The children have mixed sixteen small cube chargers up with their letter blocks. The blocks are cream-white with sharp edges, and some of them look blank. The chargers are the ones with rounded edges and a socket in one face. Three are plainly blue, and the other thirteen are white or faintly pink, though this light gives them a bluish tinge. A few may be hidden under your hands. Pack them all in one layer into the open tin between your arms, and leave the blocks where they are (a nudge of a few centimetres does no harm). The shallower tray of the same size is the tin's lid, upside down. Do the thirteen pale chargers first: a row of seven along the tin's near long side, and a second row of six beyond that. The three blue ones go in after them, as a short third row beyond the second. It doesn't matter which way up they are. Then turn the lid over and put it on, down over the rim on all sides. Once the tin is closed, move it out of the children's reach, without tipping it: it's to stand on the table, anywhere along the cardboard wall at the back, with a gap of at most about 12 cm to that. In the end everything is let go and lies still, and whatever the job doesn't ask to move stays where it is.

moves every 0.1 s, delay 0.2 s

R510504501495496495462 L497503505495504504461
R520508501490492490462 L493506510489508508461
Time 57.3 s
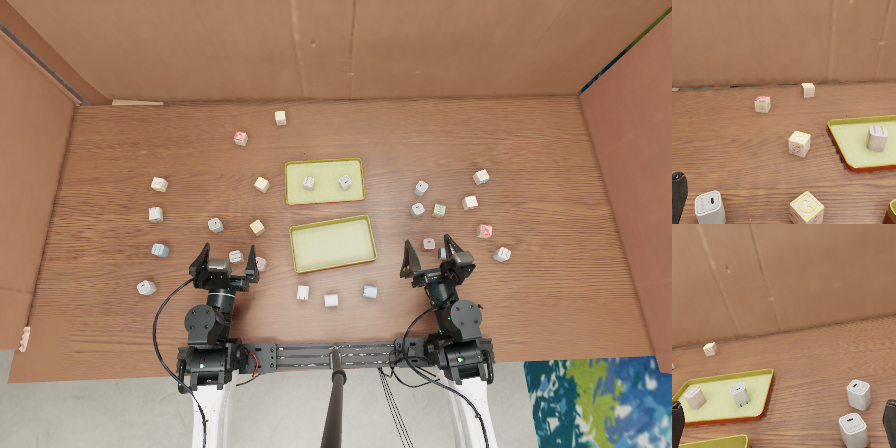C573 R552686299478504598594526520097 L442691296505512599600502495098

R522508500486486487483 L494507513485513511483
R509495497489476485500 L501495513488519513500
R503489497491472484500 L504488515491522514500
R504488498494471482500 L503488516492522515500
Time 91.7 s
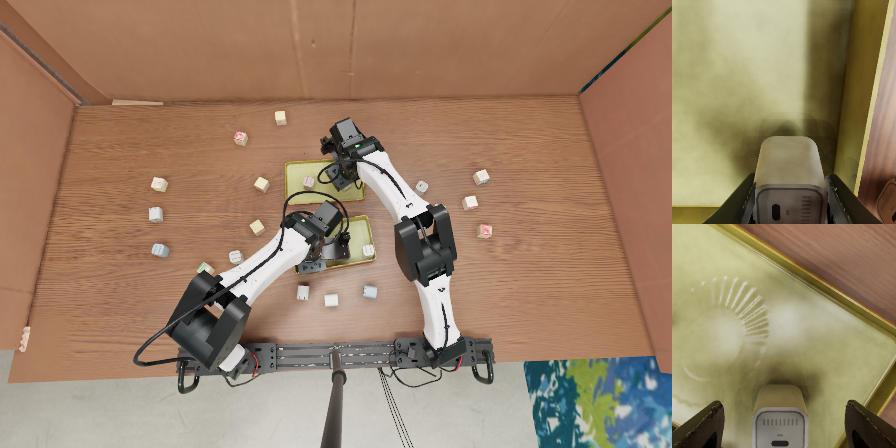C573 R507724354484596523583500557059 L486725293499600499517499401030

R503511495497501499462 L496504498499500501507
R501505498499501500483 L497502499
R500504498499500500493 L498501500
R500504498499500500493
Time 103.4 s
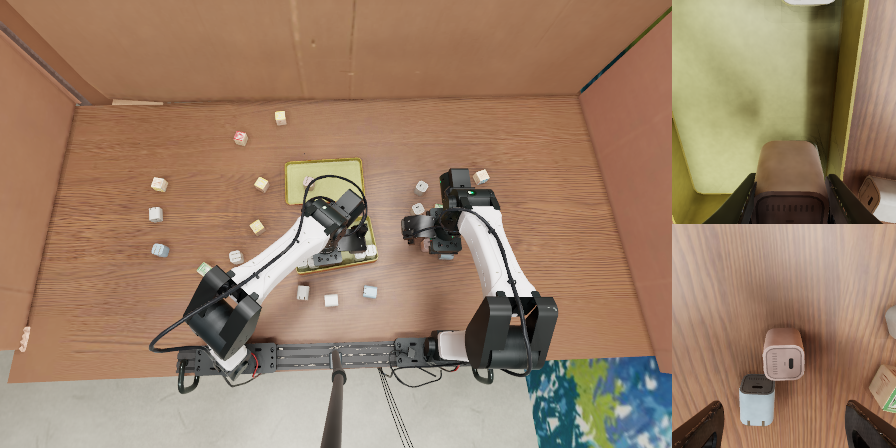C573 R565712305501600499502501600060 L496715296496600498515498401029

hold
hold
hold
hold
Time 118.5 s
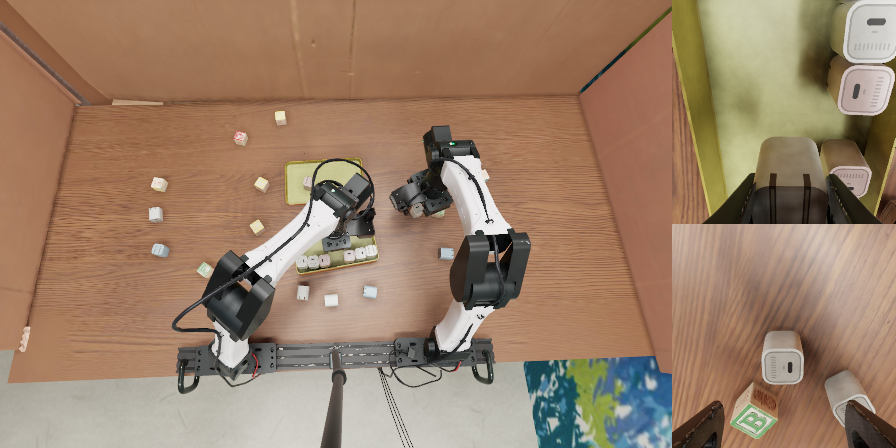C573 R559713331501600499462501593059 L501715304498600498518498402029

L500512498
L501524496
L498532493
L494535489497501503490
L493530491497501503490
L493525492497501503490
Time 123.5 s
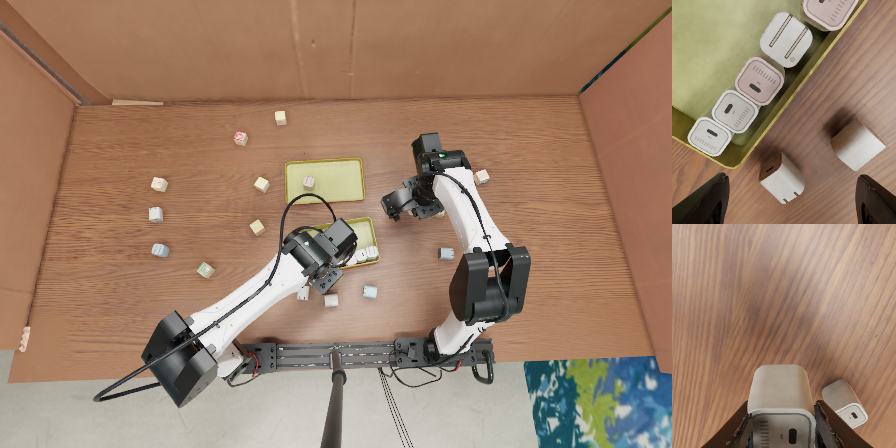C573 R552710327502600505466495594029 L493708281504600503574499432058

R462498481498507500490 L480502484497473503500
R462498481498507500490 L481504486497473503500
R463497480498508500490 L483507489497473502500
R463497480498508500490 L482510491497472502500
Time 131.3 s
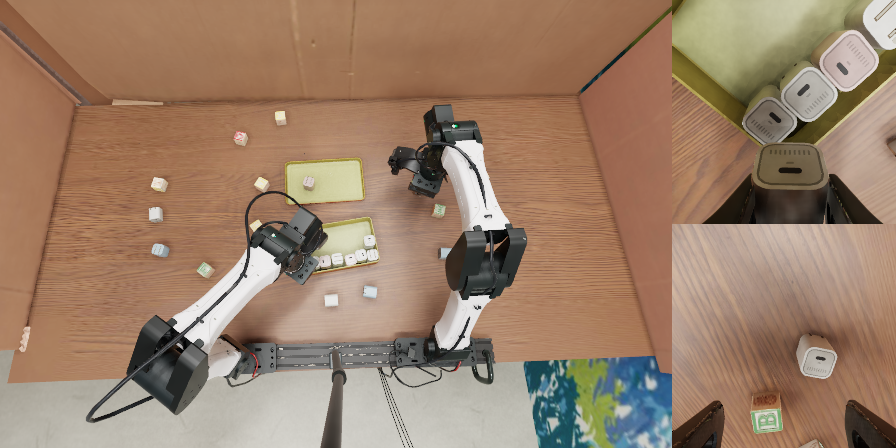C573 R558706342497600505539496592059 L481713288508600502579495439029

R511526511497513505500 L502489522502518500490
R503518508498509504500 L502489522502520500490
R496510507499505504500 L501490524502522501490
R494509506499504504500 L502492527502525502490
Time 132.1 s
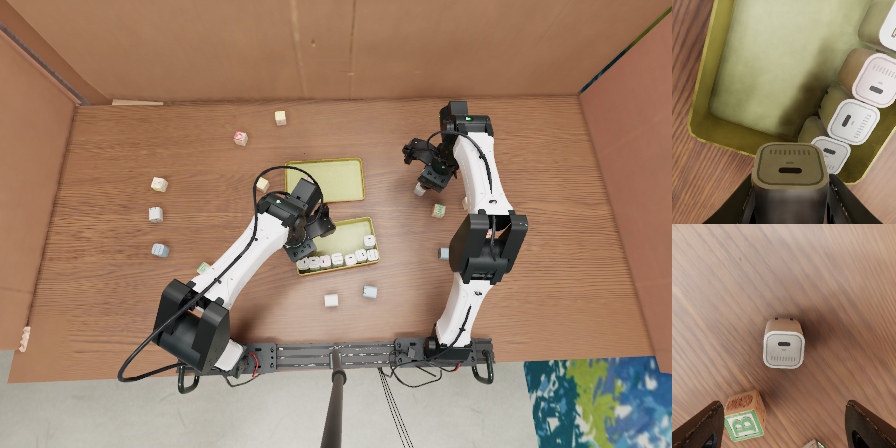C573 R565712346496600502553501585059 L480714299503600497548496412029

R499502503 L503497510503516502490
R500500502 L504497508503513501490
L506499507503512501490
L506500506502512502490
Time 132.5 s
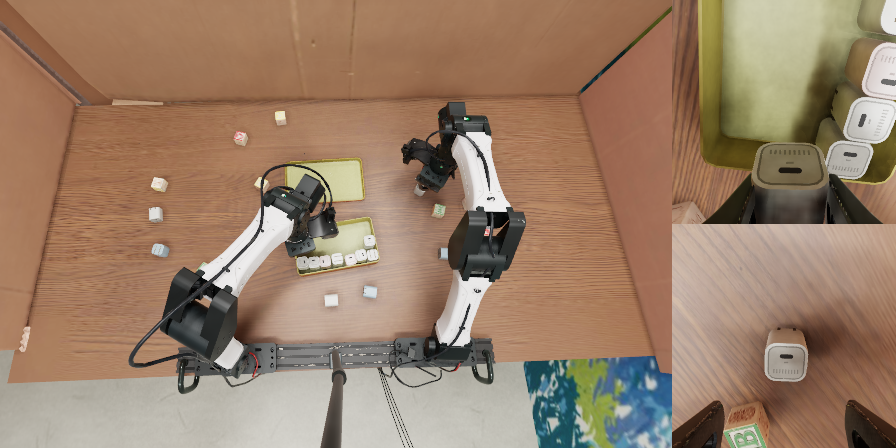C573 R564714347494600501554503584059 L480715301501600496532496405029

L507501506502512502490
L508499506502509501490
L507495507503506500490
L507493507504503499490
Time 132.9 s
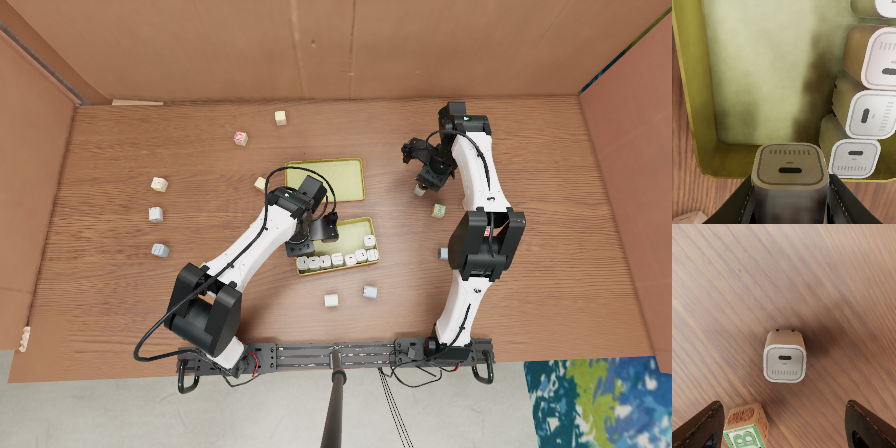C573 R564714347493600501554503584059 L479718301497600495521495402029

L507493507504502499490
L506493507503502499490
L506492506503502499490
L505493506503501499490
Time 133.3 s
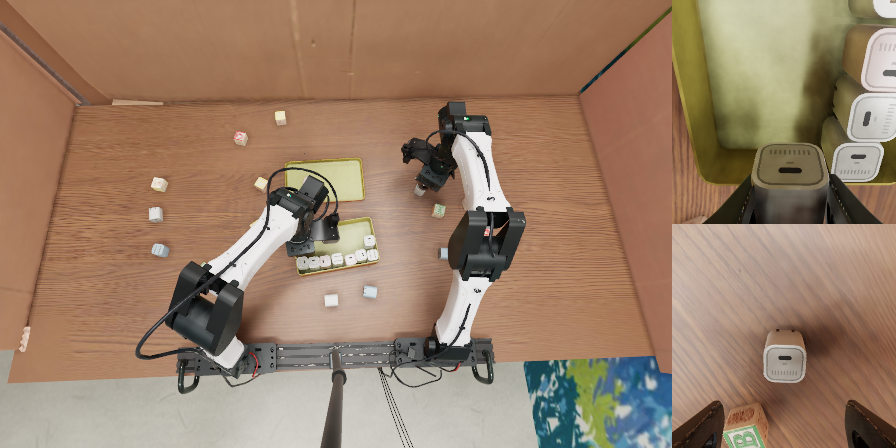C573 R564714347493600501554503584059 L480718301497600495518496402029

L503495504
L502497502
L501497501
hold
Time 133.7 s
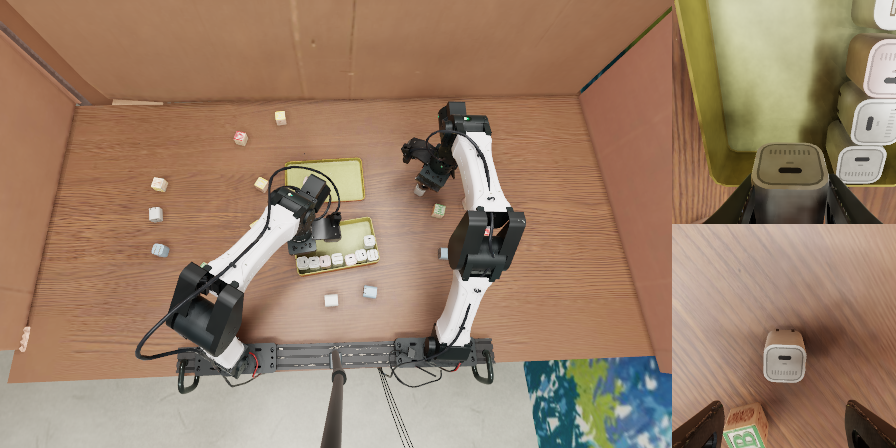C573 R564714347493600501555503584059 L481717303498600497517498401029

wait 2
L501511499
L502523498
R499515501500503500500 L500531495
R498530502500506500500 L495536489495500503490
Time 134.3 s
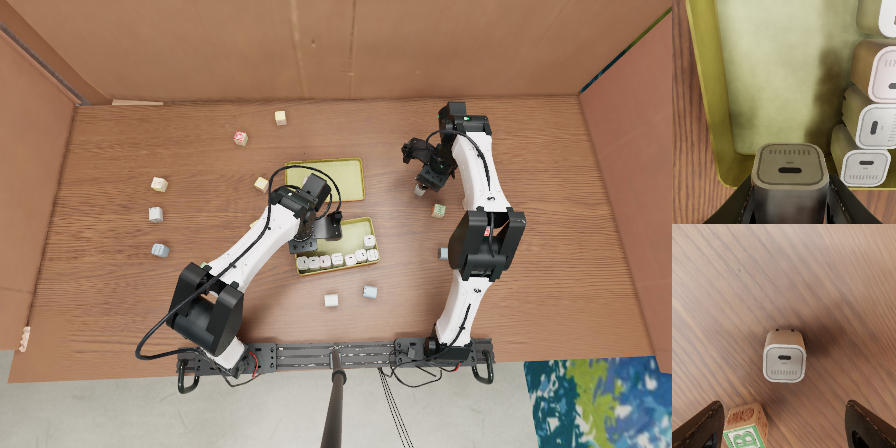C573 R564714347493600501555503584060 L482717304499600500517500401029

R498529495497506500500 L493528489495499503490
R498534487494505500500 L494523491496499502490
R498535490496503500500 L494520491497499502490
R498530490496502500500 L490519482496499502490
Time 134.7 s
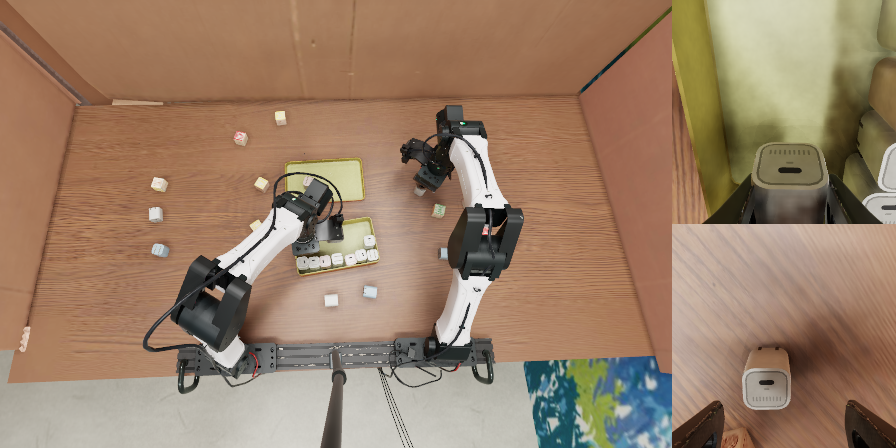C573 R564720350493600505557499582060 L483724304499600501516501401029

R498524490495501500500 L484519471496499502490
R498514491495501499500 L486513475496499502490
R498509492496501499500 L492503485
R498507492497501499500 L498498494
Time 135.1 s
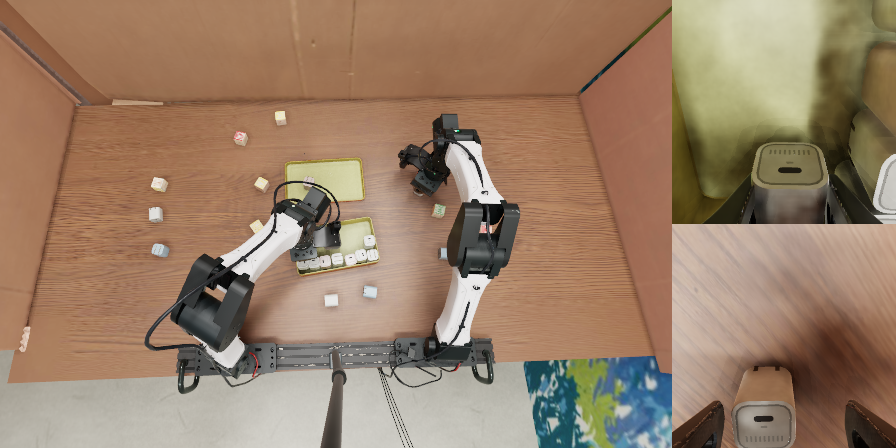C573 R564727350493600505558500581060 L480729300498600498516498401029

R498505492497501499500 L497499494
R498505492497501499500 L497499494
R498505492497501499500 L497499494
R498505492497501499462 L498500495500499500514
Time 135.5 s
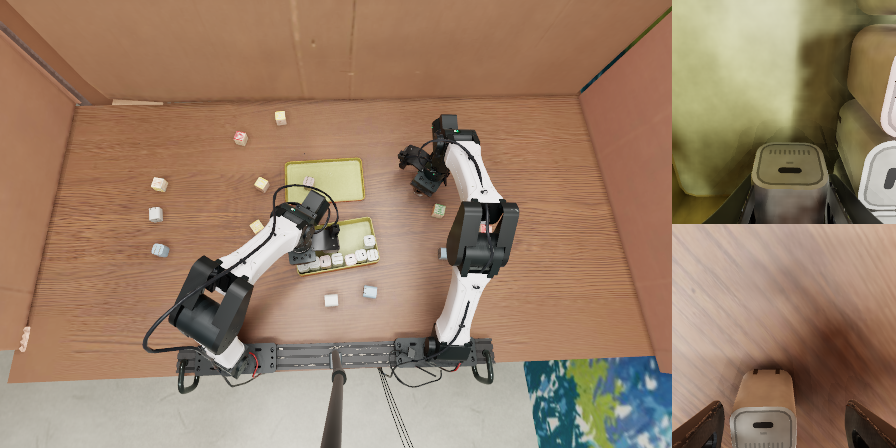C573 R564728350493600504558500581060 L480729299498600497516498401030

R499503495498501500462 L499500497500499500507
R500501497499500500483 L499501498
R499500498499500500492
R499500498499500500492
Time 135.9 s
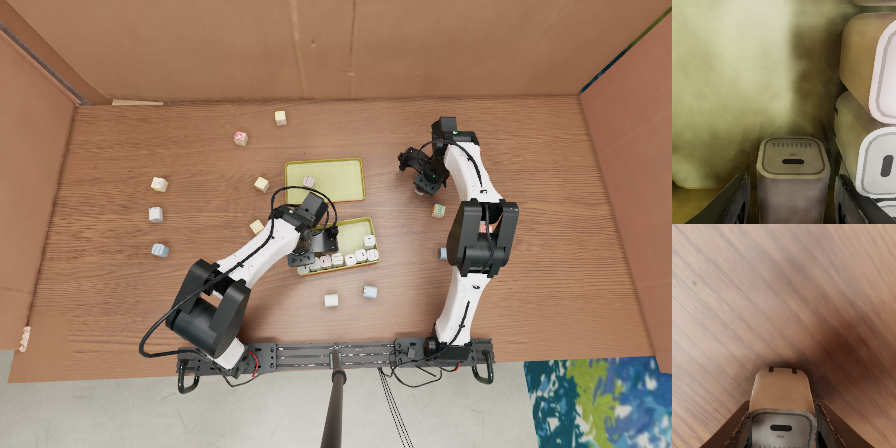C573 R565729348494600502559502580030 L479729297498600498517498401038

R500500499500500500492
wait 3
R500489499502500500490 L501489501503501498500
R500478500504500500490 L502477503506501496500
R500463500507500500490 L503464504509501494500
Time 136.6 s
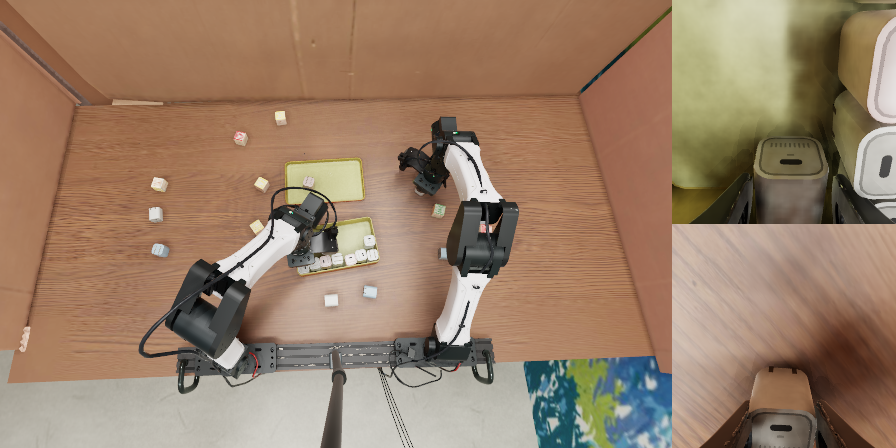C573 R565729348494600502560502580030 L479729297498600498517498401036

R500449502510500500490 L502459502510500494500
R493441500510494500490 L501463504506493495523
R486443497508489500490 L500469507503485496523
R475458492506485500490 L503479520501480496511
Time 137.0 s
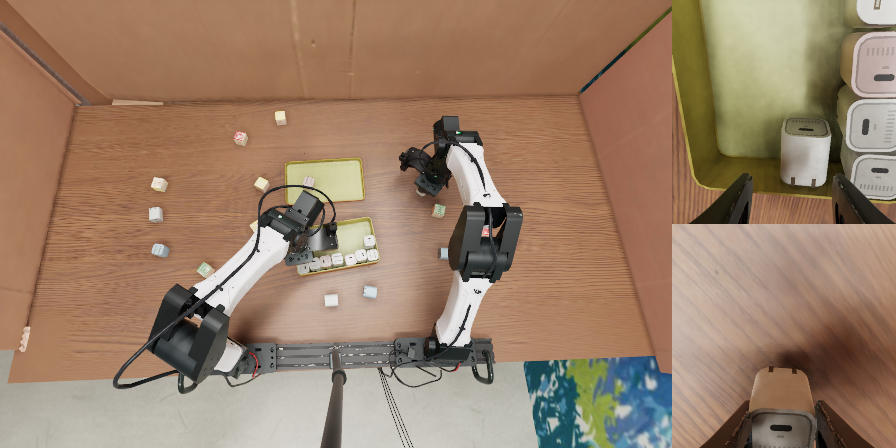C573 R565723346494600503560501580030 L480718299504599510518509402042

R465468491507483500490 L505482531502477495500
R471475493507487500490 L504489527501481496500
R471480487505487500490 L501499529498480497500
R471483484504487501490 L500503533497479497500
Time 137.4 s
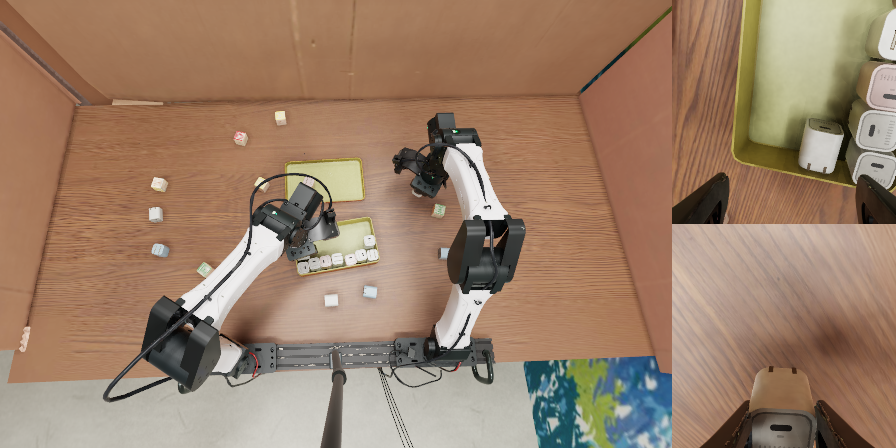C573 R558714341494600503550500586030 L482710304508599515534512407058

R475484489505489501490 L500502529498482498500
R472482489506488501490 L501501530498481497500
R469482487506488501490 L502501534499480497500
R473483489505489501490 L500502530498483497500
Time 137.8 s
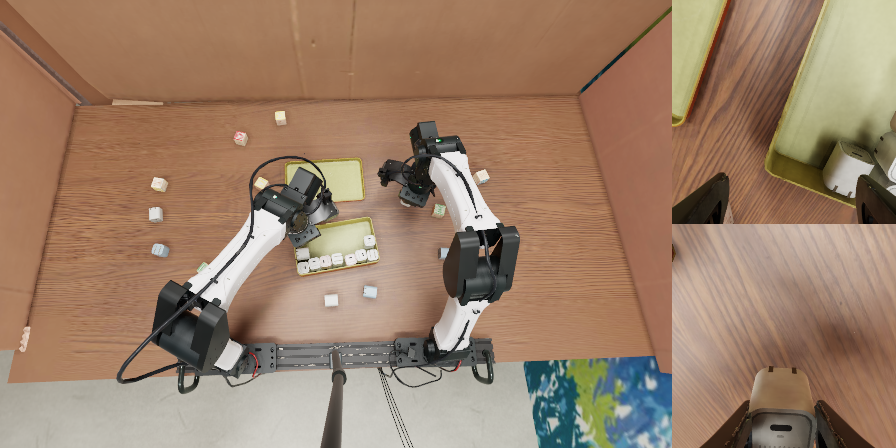C573 R550714334494600500541502591030 L483709312508598516550510414058

R471483489506488501490 L499504531498481497500
R470484486505488502490 L500502534498479497500
R474484489505490502490 L500503530498483498500
R471484489505489502490 L499504531498481498500
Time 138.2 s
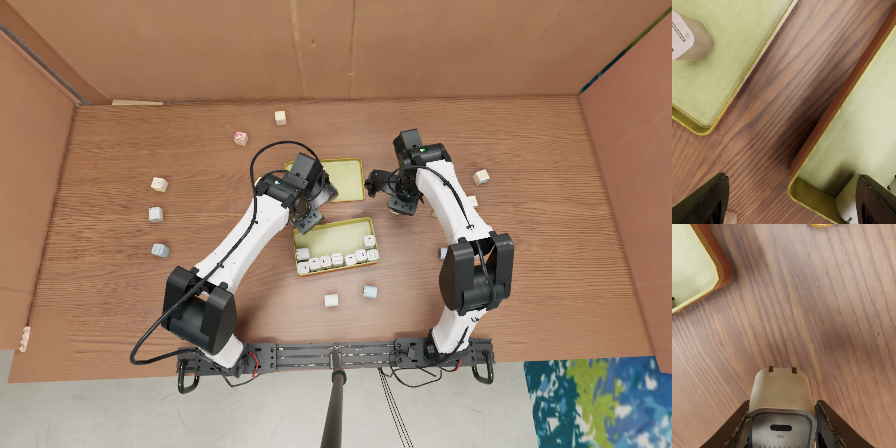C573 R541713327495600499531503595030 L484708321508598518565509424058

R468485485505488502490 L499504535499479497500
R473486488505489502490 L498504530499482498500
R471485487505489502490 L496506530498481498500
R469485486505489502490 L496505534498479498500
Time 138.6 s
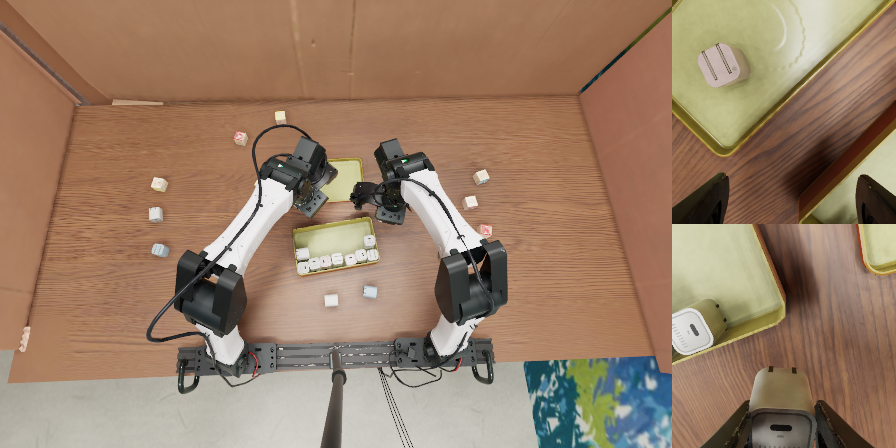C573 R533712321495600498521503598030 L486707331509597521577506437058

R473485489505490503490 L496506530499482498500
R471485486504489503490 L494511527499481498500
R471486486504490503490 L493512525498480498500
R472486487503491503490 L492513524499482499500
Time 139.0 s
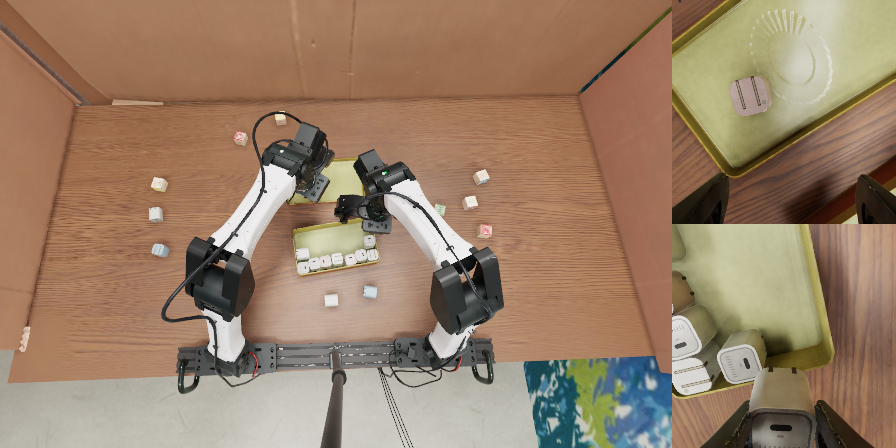C573 R525712315496600497510503599030 L487706339509597522587503451058

R475489488503490503490 L489518521498482499500
R479491491503491503490 L487521518499482500500
R480492490503491503490 L487522519499483499500
R483492492503492503490 L488521516499486500500
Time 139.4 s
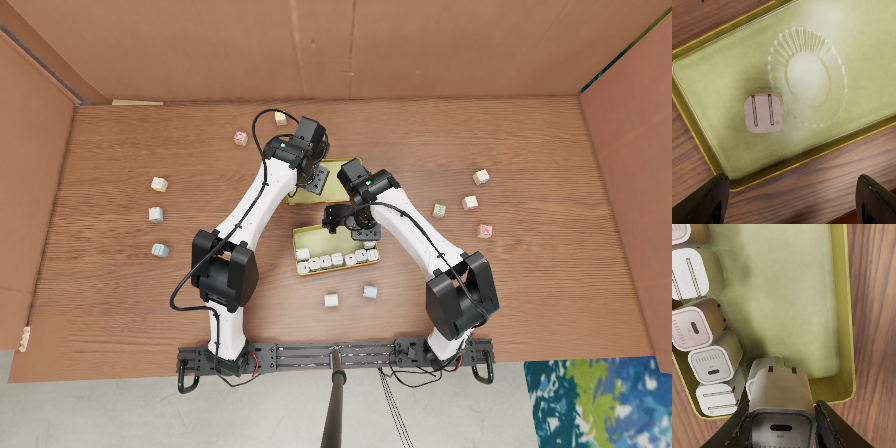C573 R518711311496600497501503600030 L486708344509597523593500464058

R489494497503492503490 L489518512498490501500
R493495502503493504490 L491515509498494502500
R494497504503493504490 L492513508499496502500
R495499504503493504490 L492511508499497502500
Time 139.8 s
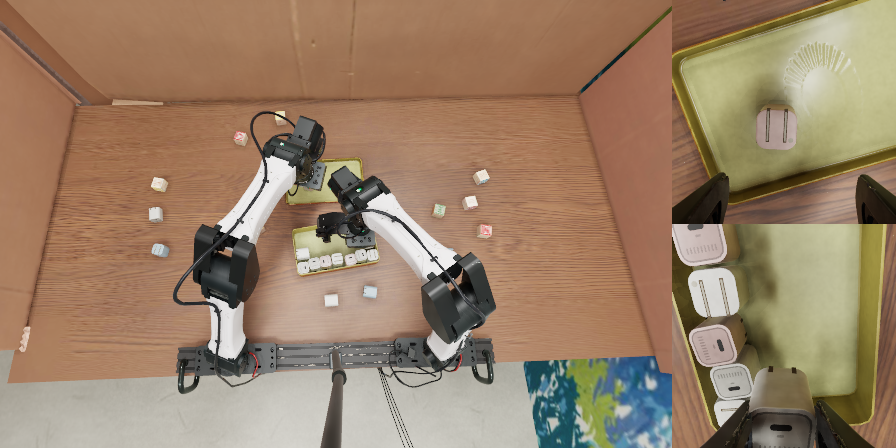C573 R514713307497600495494505600030 L485711347508597524597498476058

R495500504503493504490 L492511508499497502500
R496501503502493503490 L492511507499497502500
R495498504502494503490 L493509507
R495496504502495503490 L496504505
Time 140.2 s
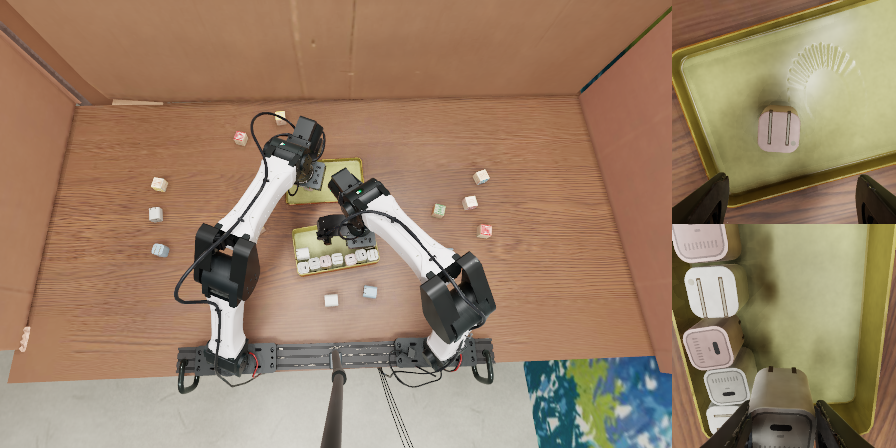C573 R514715307497600496489504599030 L484713348507597524598498478058

R495496504502497503490 L499499504
R495496504502497503490 L501498503
R495496504502498503490
R495496504502498503490
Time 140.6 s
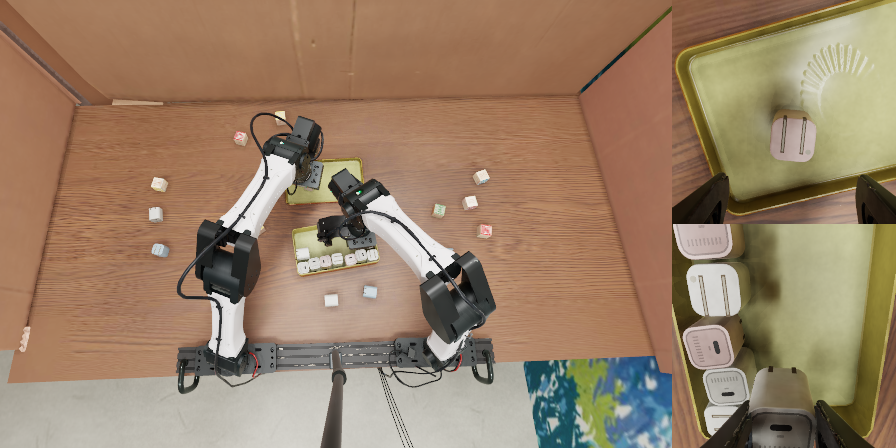C573 R514715307497600496487504599030 L483714349506597523598499480058

R496496503501498503490
R496496502501498503490
R496496502
R497496502
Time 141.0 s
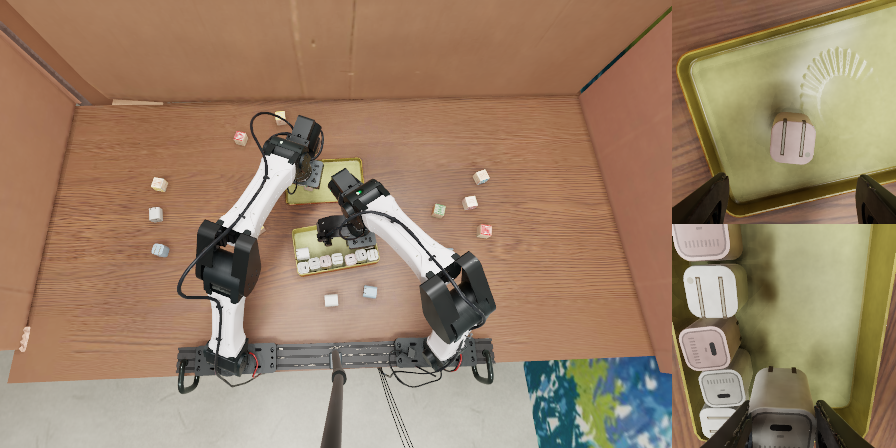C573 R514715307496600496485503599030 L483714349506597524598499480058

R498496501
R498496502
R498496502
R499496502
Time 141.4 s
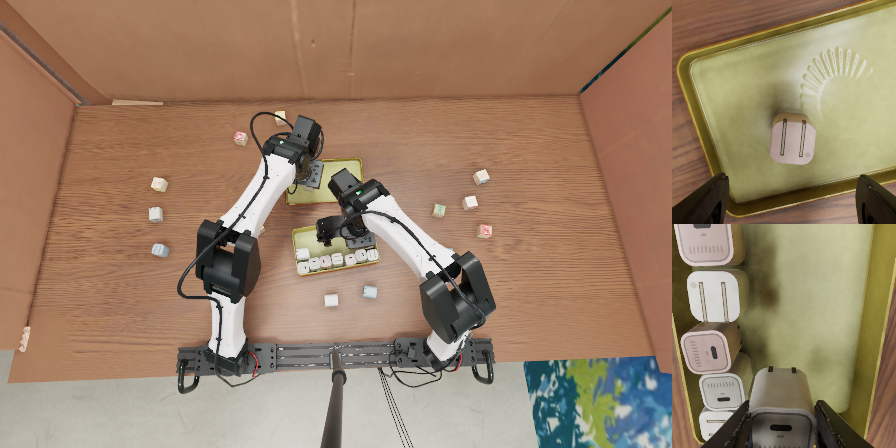C573 R513715307495600496484503599030 L483714349506597524598499480058

R499497502
R499497502
R499497502
R499497502
R499497502
R499498501
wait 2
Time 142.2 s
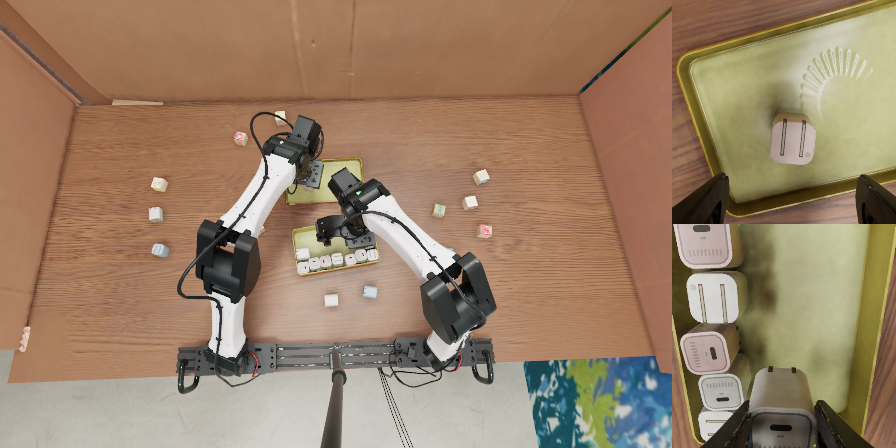C573 R513715308494600496484503599030 L483714349506597524598499480058

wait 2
R501512502
R501524503
R503531499 L502514503500504500500
R509539490494501496490 L504529507500508500500
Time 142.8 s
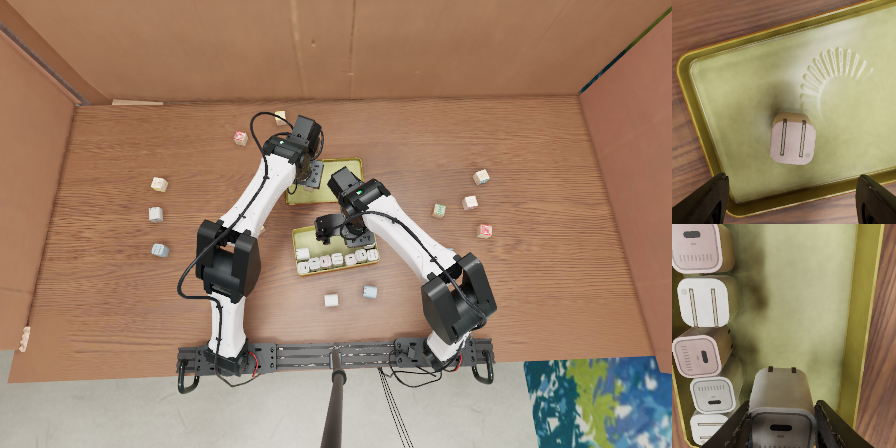C573 R511714310491600500484498599030 L483714349506597524598499480058

R510535489493501495490 L502530502498508501500
R510533488492501495490 L498537493495506502500
R510530489493500495490 L497538491496504501500
R518529487494500495490 L497532492496503501500
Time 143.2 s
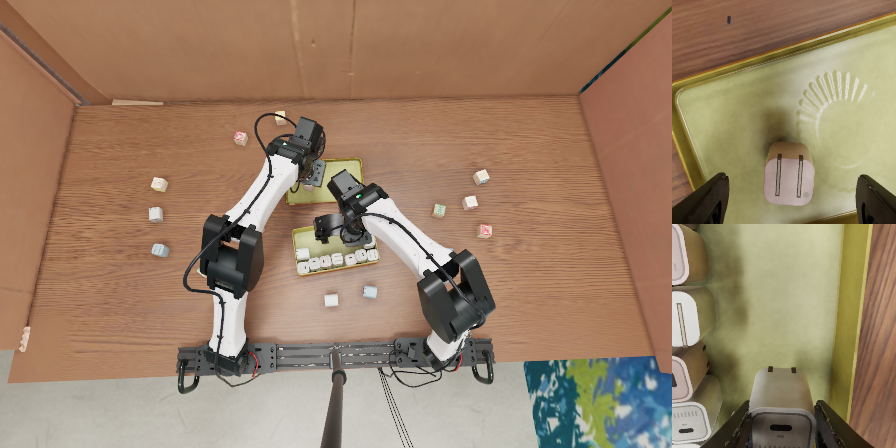C573 R511719311490599503484496599030 L484720353507596527597500476058

R528528484493501495490 L497526491495503501500
R526524484493501495490 L497516493496502501500
R518515489495500497490 L498510493497502501500
R510509492497499498490 L497508493497502500500
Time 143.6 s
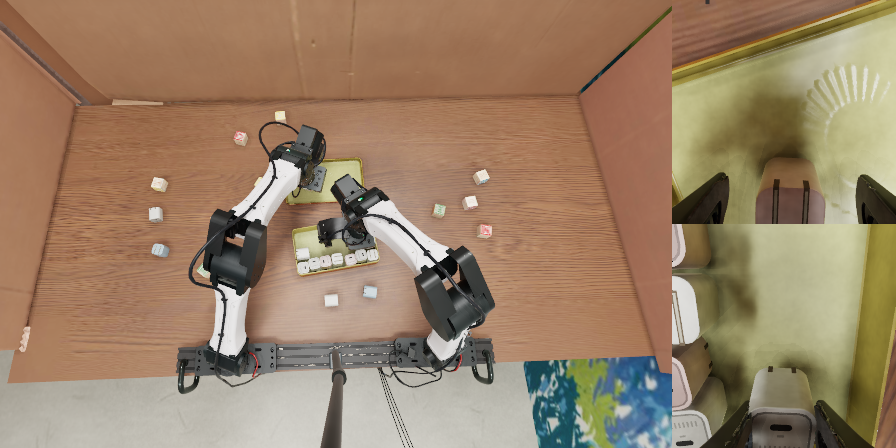C573 R514724309492600500484499599030 L484727353507596526597500475058

R509509492497500498490 L497508493497502500500
R509509492497500498490 L497508493497502500500
R509508492497500498490 L497508492497502501500
R507506494498500498514 L498506493497502501463
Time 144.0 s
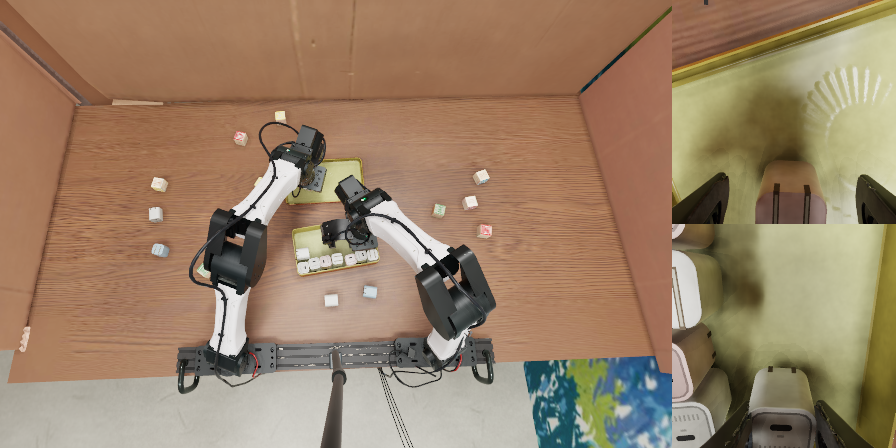C573 R515725309492600499484500599030 L484728353507596526597500475058

R504504497499500499507 L500504496498501500463
R502502498 L500502497499501500482
R502501499 L500502497499500500493
L500502497499500500493
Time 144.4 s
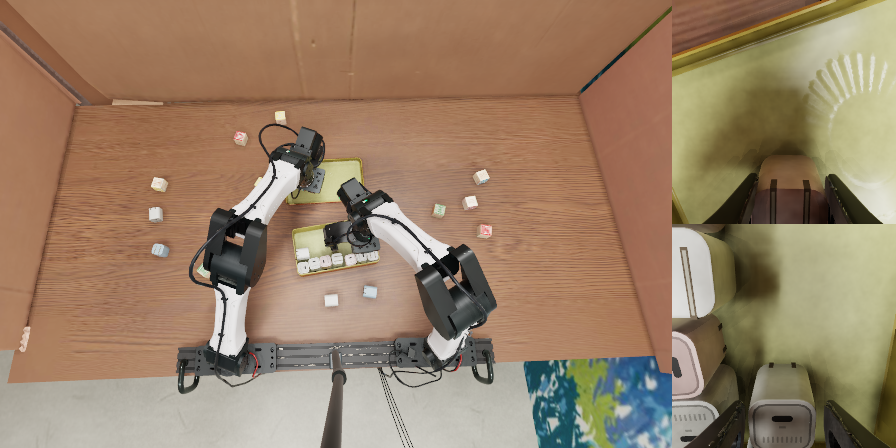C573 R517727307494600497484502599038 L484729352507597524596500473029

L500502497499500500493
L500502497
L499502497
L499502497
R499489501503500501500 L500491498501500500490
R499477502505500503500 L500480498502500499490
R499465502508500504500 L500467497504500498490
R500459501509500505500 L500453498507500498490
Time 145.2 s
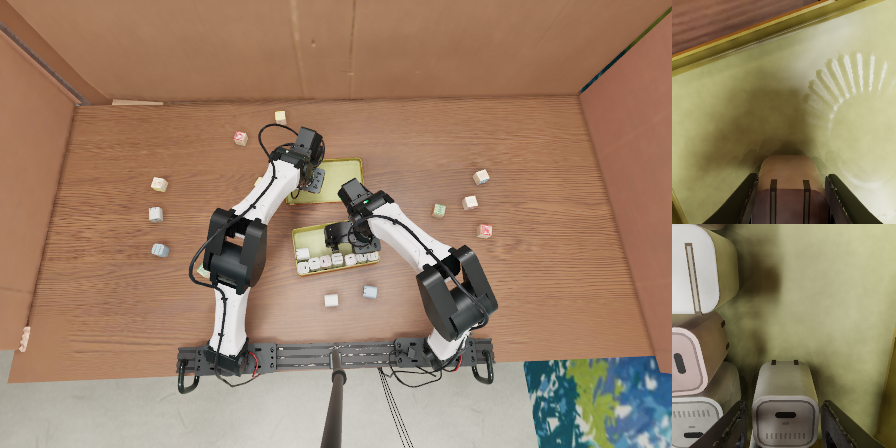C573 R517725307493600498484500599037 L484729352507597524596500473029

R495461486504501501523 L502443495507508498490
R488464473499503497523 L505436495508516497490
R481476467498504496511 L509445488508520497490
R473483468500504497500 L511457484508521497490
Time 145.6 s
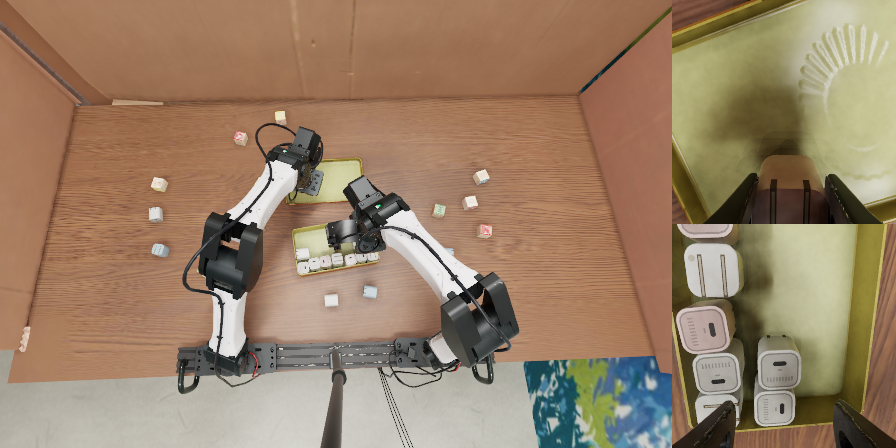C573 R518713305489599505484493599054 L483724348508597521595499470029

R476489468500506497500 L511467478506520498490
R479493466499507496500 L513473476506520498490
R481496464499507495500 L515473474506520498490
R482497463499507495500 L518472474507520498490
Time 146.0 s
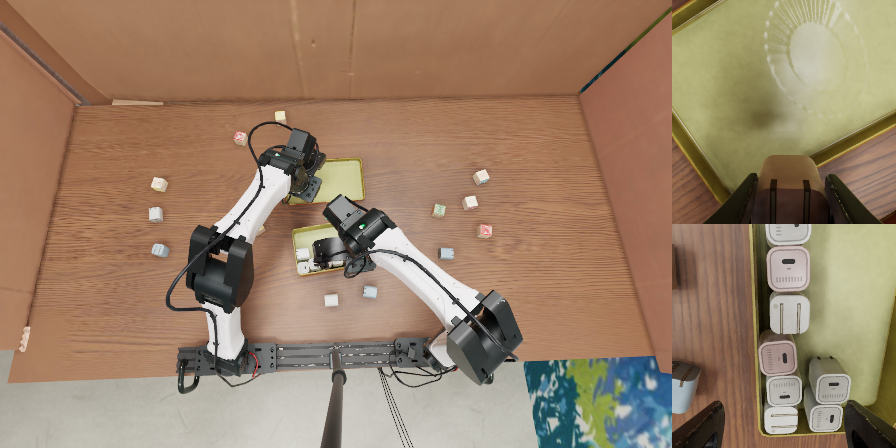C573 R510708293492600503484496599059 L483718340512597519588498453029

R483501461498508494500 L519471475507521497490
R484504460498508494500 L518472475507521497490
R485506462498508494500 L517473475507520497490
R488514467498508494500 L517474471506522497490
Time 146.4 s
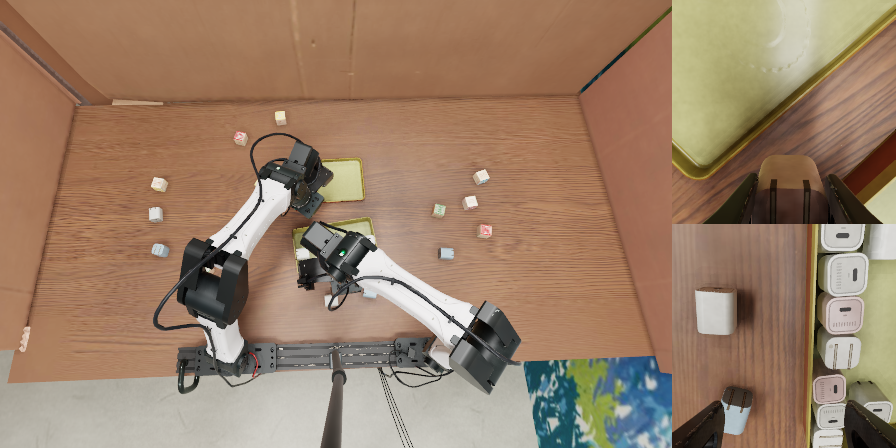C573 R503707280495600501485498599059 L485717329515598515578498437029

R491522472498508493500 L519474466506524496490
R496521481498507493500 L516476475506519496490
R498516490499505495500 L516477473506520496490
R500511496500504496500 L515478472505520497490
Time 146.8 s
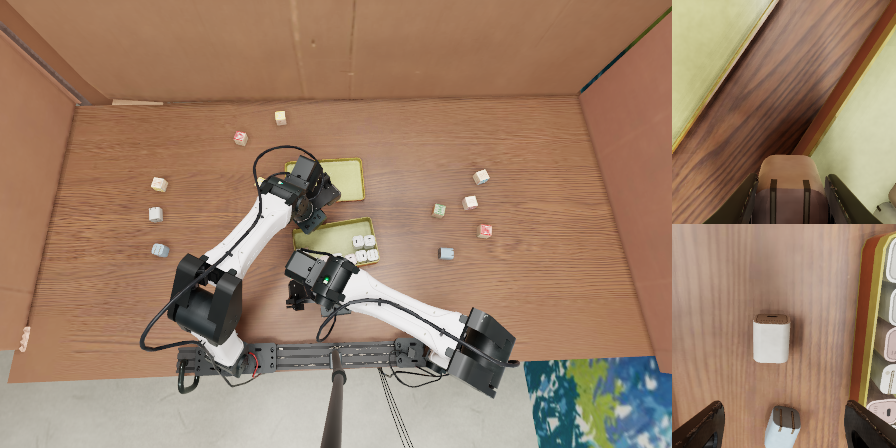C573 R500709271498600499489501599059 L488715319518598511565497424029

R500509497500502496500 L515479474505519497490
R499507498500501496500 L514481477505519497490
R499507498500501496500 L510484480504519497490
R499507498500501496500 L509486481504518497490
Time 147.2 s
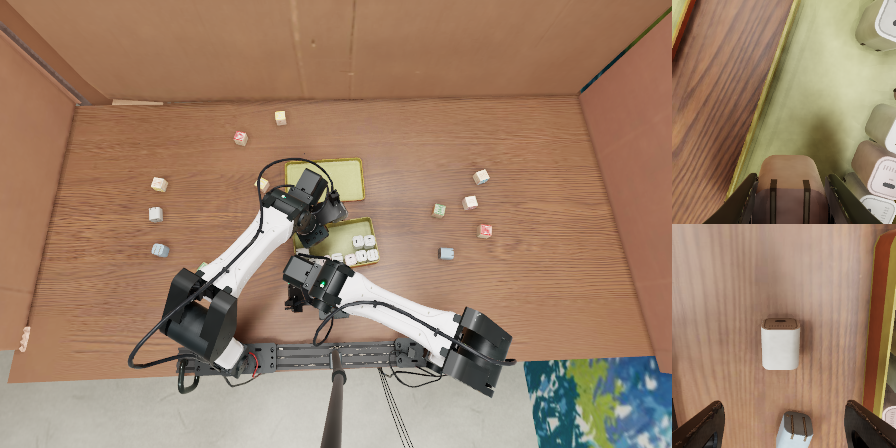C573 R499711269500600498493502600059 L491714309521597508547497412029

R499505498 L508484488504514497490
R499502500 L506487493504512497490
L505489497505511496490
L503491498504511497490
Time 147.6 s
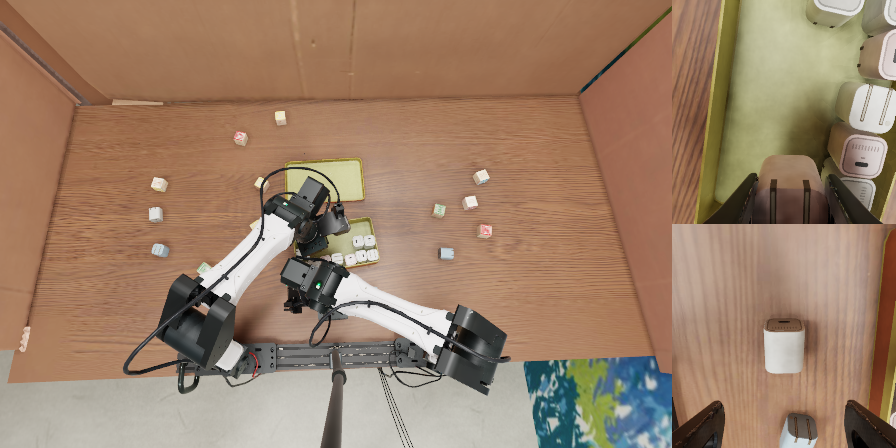C573 R499713268503600498493502600059 L491715303522598503534496406029

R498498501 L504491500505510496490
R498498501 L505491502505510496490
R497498501 L503493502504509496490
R498498501 L503492504504508496490
